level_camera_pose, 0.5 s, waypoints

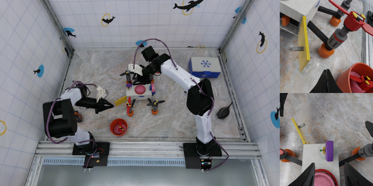R -48 777 517, -68 73 -4, -5 1 100, 37. L -178 844 393, 87 49 5, 30 -43 -85, 0. Camera 950, -2 87 49, 100 2 0
R488694379432573496495501600037 L455711348587549505530457415000

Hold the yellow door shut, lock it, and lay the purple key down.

R484699379428570496493499600037 L461714349586550505530457415001
